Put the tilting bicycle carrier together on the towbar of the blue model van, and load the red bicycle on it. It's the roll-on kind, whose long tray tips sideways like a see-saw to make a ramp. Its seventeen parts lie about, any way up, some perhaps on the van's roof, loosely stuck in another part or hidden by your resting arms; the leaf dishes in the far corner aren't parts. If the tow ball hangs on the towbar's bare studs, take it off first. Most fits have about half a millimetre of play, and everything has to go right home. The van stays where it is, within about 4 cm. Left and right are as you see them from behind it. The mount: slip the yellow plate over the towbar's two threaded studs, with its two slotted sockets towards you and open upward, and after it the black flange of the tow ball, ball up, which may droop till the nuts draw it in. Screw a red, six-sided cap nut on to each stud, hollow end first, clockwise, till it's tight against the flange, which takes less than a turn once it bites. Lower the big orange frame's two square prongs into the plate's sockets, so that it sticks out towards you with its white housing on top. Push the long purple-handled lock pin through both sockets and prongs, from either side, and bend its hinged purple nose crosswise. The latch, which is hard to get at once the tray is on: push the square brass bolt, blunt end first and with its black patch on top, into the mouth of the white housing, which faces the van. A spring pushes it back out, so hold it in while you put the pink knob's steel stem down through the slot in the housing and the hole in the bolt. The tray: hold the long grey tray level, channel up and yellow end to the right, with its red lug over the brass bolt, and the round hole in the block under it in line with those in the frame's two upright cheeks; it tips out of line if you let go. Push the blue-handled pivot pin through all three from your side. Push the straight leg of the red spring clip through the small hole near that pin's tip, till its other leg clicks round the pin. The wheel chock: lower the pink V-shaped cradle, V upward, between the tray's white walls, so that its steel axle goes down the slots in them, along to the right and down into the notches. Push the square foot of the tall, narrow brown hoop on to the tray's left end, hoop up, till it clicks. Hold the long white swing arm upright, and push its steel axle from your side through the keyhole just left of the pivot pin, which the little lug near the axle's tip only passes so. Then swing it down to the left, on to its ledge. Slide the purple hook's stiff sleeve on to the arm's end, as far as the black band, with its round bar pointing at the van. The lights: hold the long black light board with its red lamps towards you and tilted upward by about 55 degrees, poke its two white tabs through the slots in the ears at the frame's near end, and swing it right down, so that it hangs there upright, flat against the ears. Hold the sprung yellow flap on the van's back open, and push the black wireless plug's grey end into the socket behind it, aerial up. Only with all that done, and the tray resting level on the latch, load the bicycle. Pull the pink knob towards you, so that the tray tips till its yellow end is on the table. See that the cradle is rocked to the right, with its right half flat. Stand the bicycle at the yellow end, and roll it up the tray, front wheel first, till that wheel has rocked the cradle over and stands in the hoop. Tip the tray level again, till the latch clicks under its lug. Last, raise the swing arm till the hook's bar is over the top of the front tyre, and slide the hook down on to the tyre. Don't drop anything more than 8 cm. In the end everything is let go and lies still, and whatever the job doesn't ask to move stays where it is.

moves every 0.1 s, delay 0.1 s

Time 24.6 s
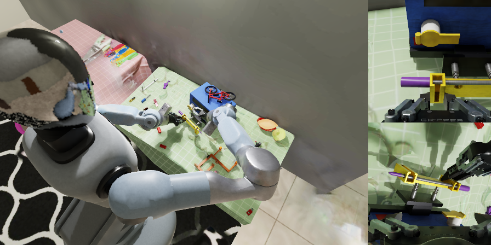C557 R521747422470577556424445535103e555646301 L503772436554571546565501424020e373705404

L503502501
L503503500
L503501500e503495508
L501500501e502493509
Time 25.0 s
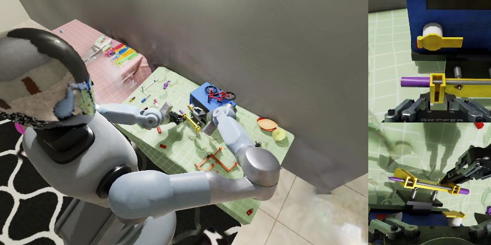C557 R521747422470577556424445535103e555646301 L504772436554571545565500424020e373705405

L500498503
L501499501
L502500500
L503500500
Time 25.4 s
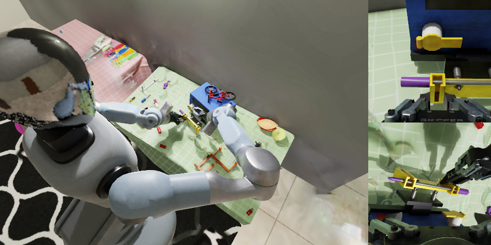C557 R521747422470577556424445535103e555646301 L504772436553571546565500424020e374704407

L503501501
L502501501e502496506
L502501501e502495507
L502500502
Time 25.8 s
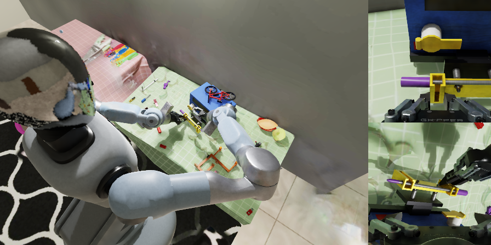C557 R521747422470577556424445535103e555646301 L504772437554571546565500424020e375703408

hold
hold
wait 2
L502501501
L503501502
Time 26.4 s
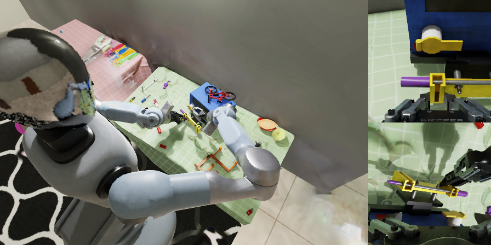C557 R521747422470577556424445535103e555646301 L505772437554571546565500424020e376703409

L503500502
hold
hold
L501499500
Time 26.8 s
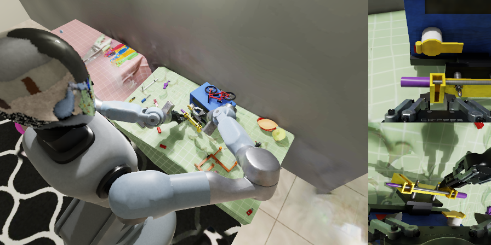C557 R521747422470577556424445535103e555646301 L505772438554571546565500424020e376702409

L502499500e502496505
L503500500e503496505
L502500501
L501501501
L501501501
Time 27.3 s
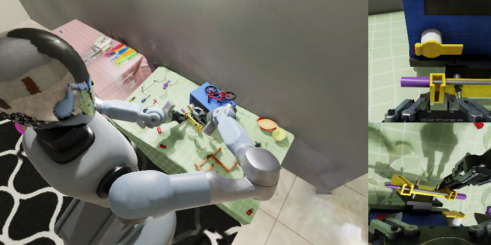C557 R521747422470577556424445535103e555646301 L506772438553571546565501424020e377702410

L502500501
hold
hold
hold
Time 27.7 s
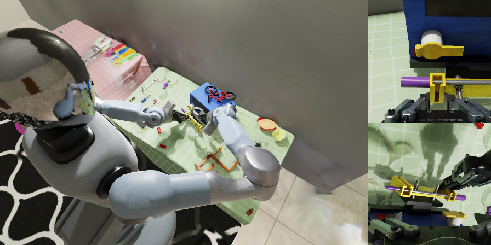C557 R521747422470577556424445535103e555646301 L507772439554571546565500424020e378702410

hold
L502500501
L504500502
L504500503
L504500503
L504500503
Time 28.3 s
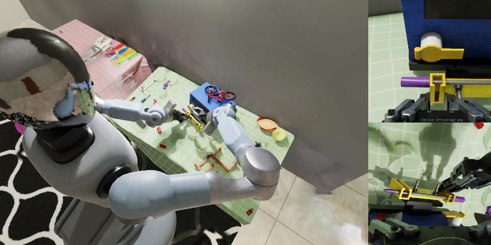C557 R521747422470577556424445535103e555646301 L508772440554571546565500424020e379702411

L504500503
L502500501
hold
hold
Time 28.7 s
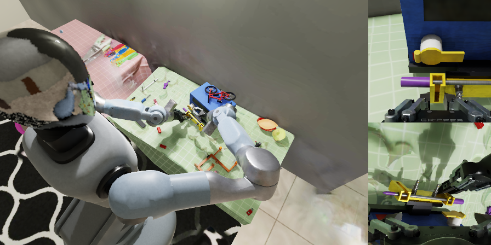C557 R521747422470577556424445535103e555646301 L509772440553571546565501424020e380702411

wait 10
L502500501499500500514
L502500501499500500508
L501500501500500499506
hold
hold
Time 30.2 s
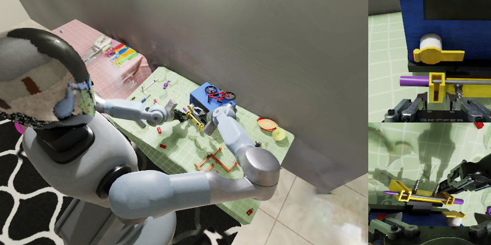C557 R521747422470577556424445535103e555646301 L509773440554571545565500424027e380702411

L501498501
L501498501
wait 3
R509492492503498493460 L495492496
R519484484507495487460 L490484492
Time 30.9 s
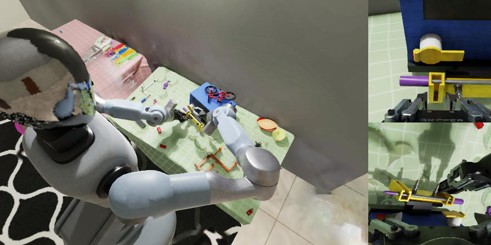C557 R524745420474577558420450531084e556644296 L508769440554570546565499424027e378701411

R524487479508494485460 L485483488
R524495478507494485460 L483487485
R512500486503497492471 L489495489
R514502487504497492484 L488496498501506503500
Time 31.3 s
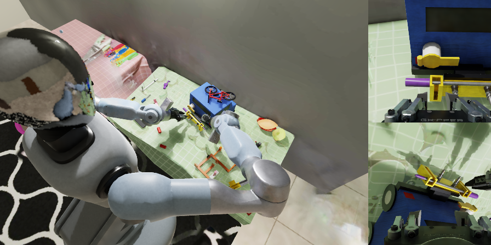C557 R533743414483576562411461523038e557641288 L505764437555570546565499424027e373698413

R523503484507494487495 L483495505502510505500e483474520
R517505485503497492500 L487496507502507504500e489478518
R515505488503497493500 L488498506502508504500
R523505486507495487500 L484501506502511505500
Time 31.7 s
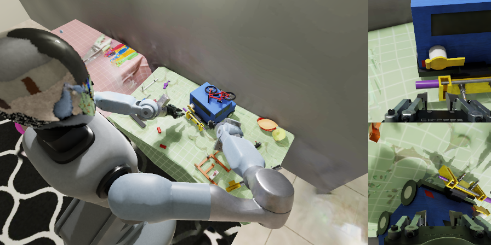C557 R540743410490573568405474514034e557641281 L501761438558571540554503416027e369692418

R518507486504498492500e499505483 L485501510503506504500
R513510486503497493500 L488504508502507504500e493479512
R522508487506495487500 L487508507502511505500e491474515
R518509486503498492500 L487506513503506504500
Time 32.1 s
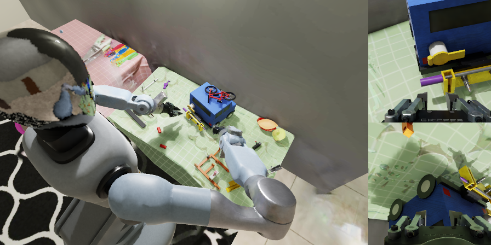C557 R551746404499568574401490507034e557642275 L496761444559572536542510410027e365684422

R517511486503497492500 L492506504
R526510487507495487500 L496506497
R520513485503498492500 L496505498
R519514486503498492500 L496505498e502492506
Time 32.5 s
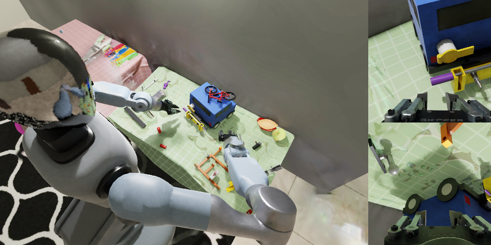C557 R557750399503563577400502502034e556644271 L496761444559572536541511410027e364681424

R525512489507495487500 L496505498e502490507
R521516486503498491500 L497502501
R519516489502499492500 L498502501
R518511494504497490500 L498502500
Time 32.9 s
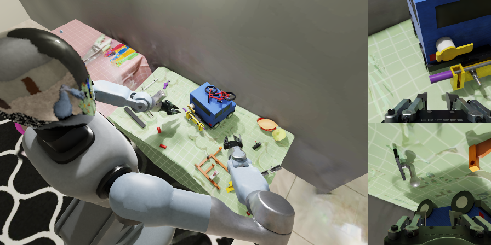C557 R565752397507555583402517497034e556646270 L495762444559573536541511409027e365680425

R519517489503497491500 L498501500
R512511493502498495500
R510510497501499496500 Le503492506
R508509500502499495500 Le503492506
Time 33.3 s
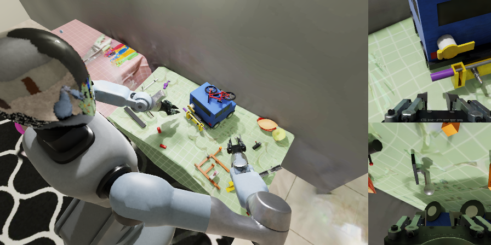C557 R570757395509551585404526495034e556649272 L495763444558573535541511410027e365679425

R507511498502499495500
R506511498501499496500
R506508498501499497500
R505506499501499497500e498509499
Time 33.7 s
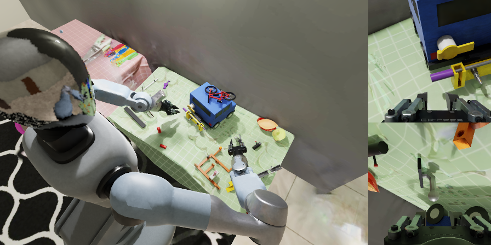C557 R572760395510548587405532494034e555652274 L495762444558573535541511410027e365678426

R506507498501499497500e498509498
R506506499501500497500
R506505499501500497500 Le503493505
R502503501 Le503494504
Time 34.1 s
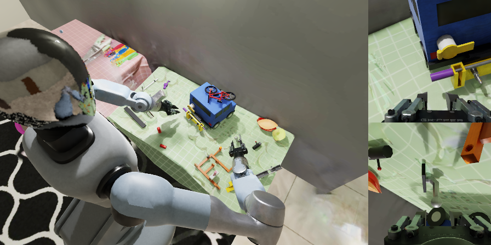C557 R573762395511546588407536493034e555655274 L495763444558573535541511410027e366677426

R502502499
hold
hold
hold
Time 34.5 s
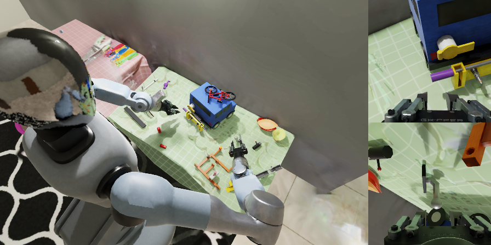C557 R574763395511546588407536493034e555655274 L495762444558573536541511410027e366676427

hold
hold
R505511505499501499500
R508519509499501498500
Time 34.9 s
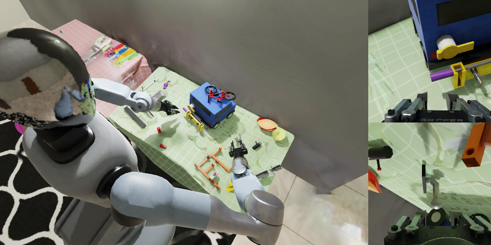C557 R574764395512547588407537493034e555656276 L495762444558573535541511409027e366676427

R506515507
R508512505499502499500
R508512507
R503510507499501499500
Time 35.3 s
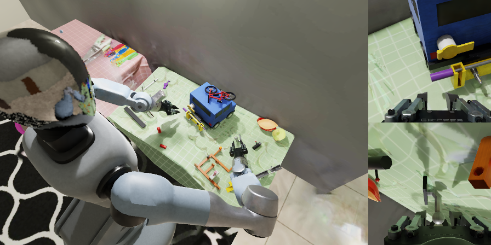C557 R576770399514547587408538494034e554661280 L495762444558573535541511410027e366676427

R504507505e497510501
R503505506e497510500
R502504507
R502502504
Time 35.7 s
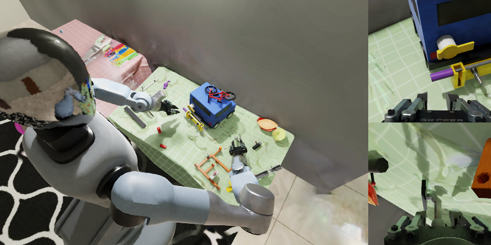C557 R577772401515548587408539494034e553664282 L495762444558573535541511410027e366676427

R502502503
R502503504
R501503506
R501503505
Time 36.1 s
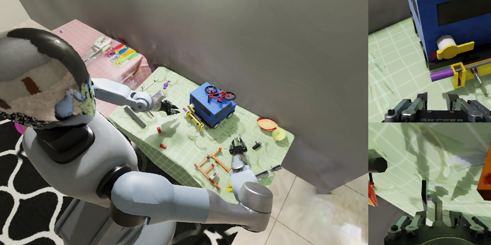C557 R577773403515548587408539494034e553665284 L495762444558573535541511410027e366676427

R501503503
R501502502e498506498
Re498505497
hold
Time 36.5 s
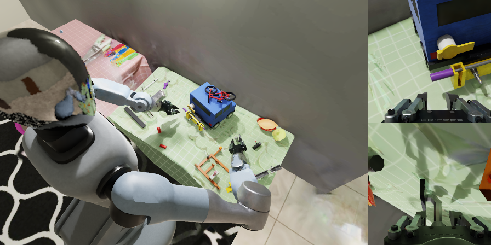C557 R577774404514547587408539494034e552666284 L495762444558573535541511410027e366676427

R502501498
hold
hold
R500500500500500500466
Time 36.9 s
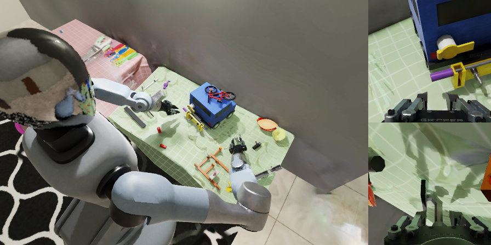C557 R578774404515548587408539494028e552667284 L495762444558573535541511410027e366676427

R500500500500500500466
R500500500500500500478
R500500500500500500490
R500500500500500500490
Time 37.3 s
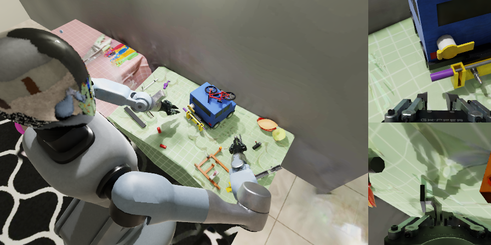C557 R578774404515548587408539494011e552667284 L495762444558573535541511410027e366676427

R500499500500500500490
hold
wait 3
R499490501
R500480501
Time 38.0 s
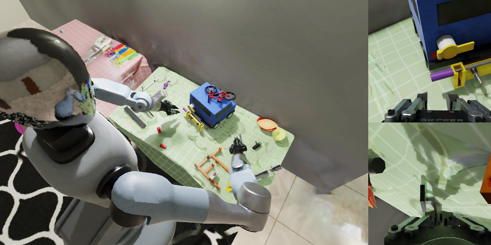C557 R578773403515548586408539494011e553664281 L495762444558573535541511410027e366676427

R493467488500495503490
R485462474500491505490
R478462472499491506490
R464464480499490507490
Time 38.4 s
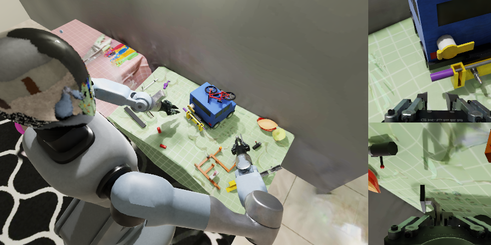C557 R574760394504550586407533485011e554655272 L495762444558573535541511410027e366676427

R460470492500491506490
R464479497500493505490
R463484499499493505490
R465487502499493504490
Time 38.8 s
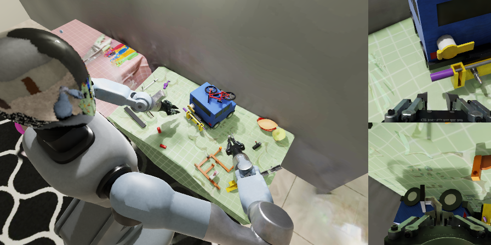C557 R558750392490551585407525474011e554649264 L495762444558573535541511410027e366676427

R464490505500493504490
R463492506500493505490
R463496509499493505490
R464498512499493504490
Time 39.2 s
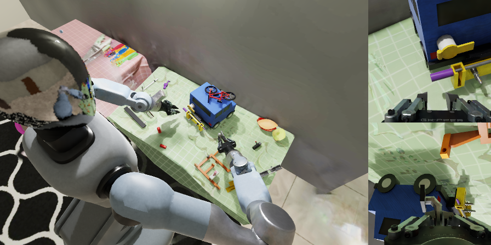C557 R544747394479551583408519465011e554648264 L495762444558573535541511410027e366676427

R464499512499493504490
R465501513499494505490e501509513
R466503515500494505490e501511516
R466505515500494505490
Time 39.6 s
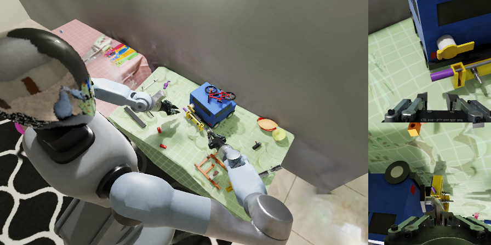C557 R529748399467550580411513456011e555650270 L495762444558573535541511410027e366676427

R470508515499494504490
R472510517499493504490
R473511517499494504490
R476514518499494504490
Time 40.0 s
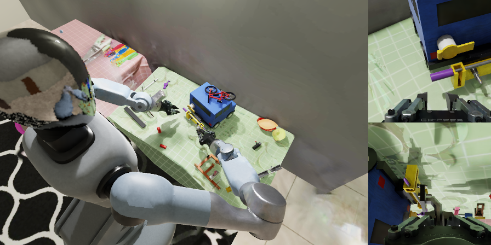C557 R516751406457549576416507447011e555655281 L495762444558573535541511410027e366676427

R475516519499494505490
R478517520499495504490
R482518517499495503490
R487517515499495503490
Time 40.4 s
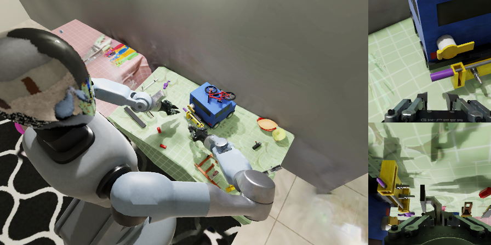C557 R505758413447547570421501439011e553661292 L495762444558573535541511410027e366676427

R492515513500497503490
R495512511500498502490
R495510508
R501505509500499501490
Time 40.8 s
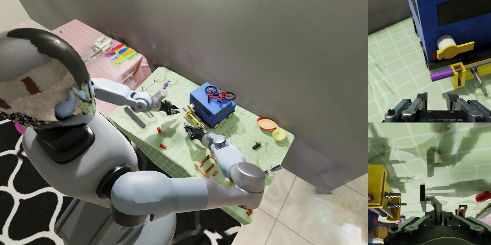C557 R501763417442546567424498436011e551666300 L495762444558573535541511410027e366676427

R505502508
R509501508
R506501506
R504501506
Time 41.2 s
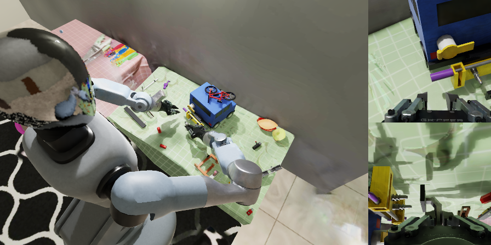C557 R503764420441546567424498435011e550667302 L495762444558573535541511410027e366676427

R505500505
R505500506
R504500505
R502499503
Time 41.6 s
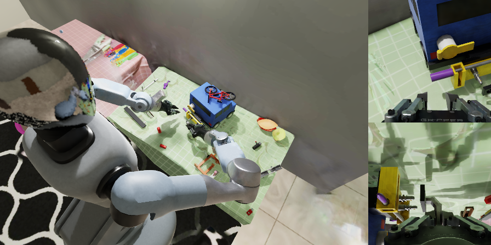C557 R505764421441546567424498435011e549668304 L495762444558573535541511410027e366676427

hold
hold
hold
hold
hold
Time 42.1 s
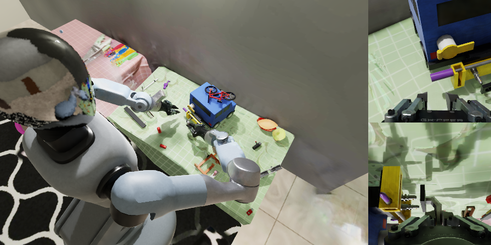C557 R505764422442546567424498435011e549668304 L495762444558573535541511410027e366676427

hold
R499500502
R498499505502501500490
R498499505
R498501501
hold
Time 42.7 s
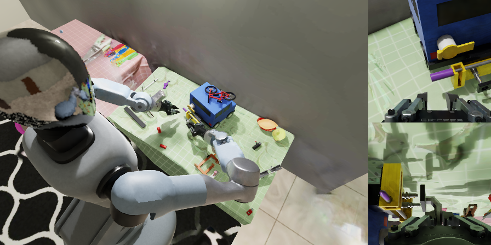C557 R504763423442544568423499436011e549669304 L495762444558573535541511410027e366676427

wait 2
R502500501501499499490
R503500503
R506500505
R507500505
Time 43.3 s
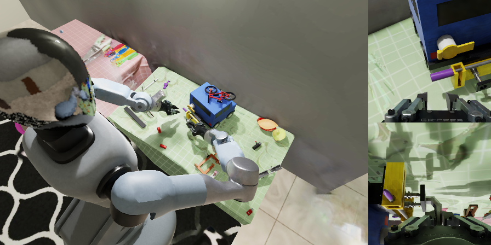C557 R506763424442544568424500435011e548669305 L495762444558573535541511410027e366676427

R506500504
R504501503
R503501503
R503500503
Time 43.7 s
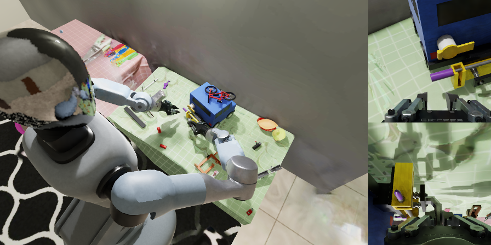C557 R507764425442544568424500435011e548669306 L495762444558573535541511410027e366676427

R502499502
R502499501
R503498501
R503499501e500504496
R504500501e499505496
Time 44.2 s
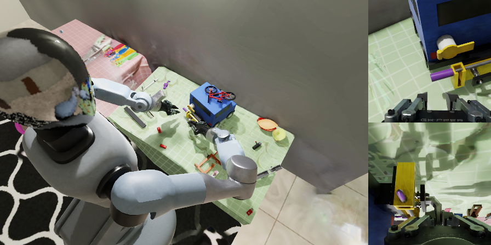C557 R507763426441544568424500435011e548670306 L495762444558573535541511410027e366676427

R504500502
R503501502
R503500502
R502500502
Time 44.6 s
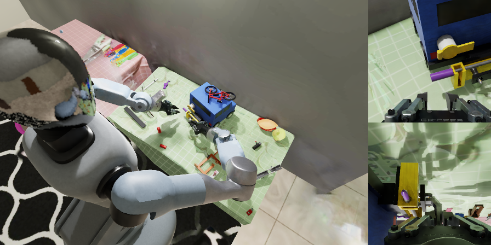C557 R508763426442544568424500435011e547671306 L495762444558573535541511410027e366676427

R502500501
hold
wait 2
R502500501
R503501502500501499490
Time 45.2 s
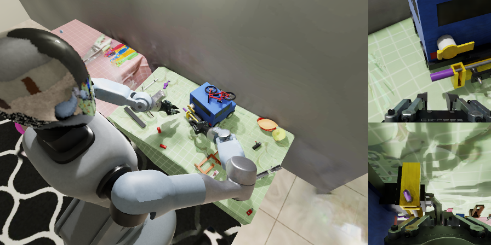C557 R508764426442544568424500435011e547671306 L495762444558573535541511410027e366676427

R503500503
R501500502
R501499501
R501498500
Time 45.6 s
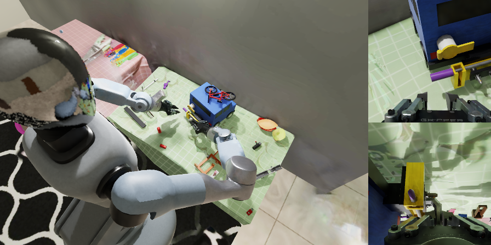C557 R509763427443545569423500436011e547671307 L495762444558573535541511410027e366676427

R502499500
R502500500
hold
R502501501
R503501502
R503500502
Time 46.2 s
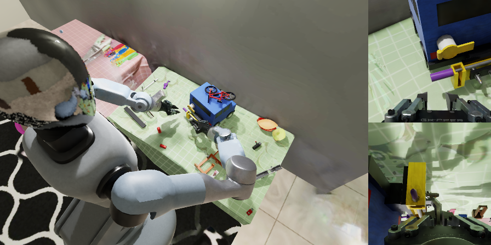C557 R510764428443545569423501436011e547671307 L495762444558573535541511410027e366676427

R502500501
hold
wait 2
R502500502
R504500503
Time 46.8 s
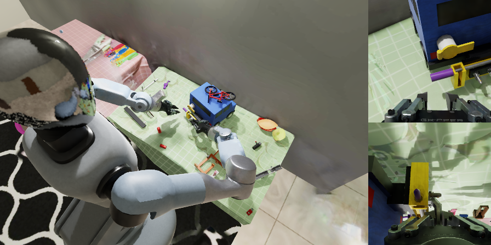C557 R511764428443545569424501436011e547671308 L495762444558573535541511410027e366676427

R505500503499500499490
R504500502
R502500501
R502500501
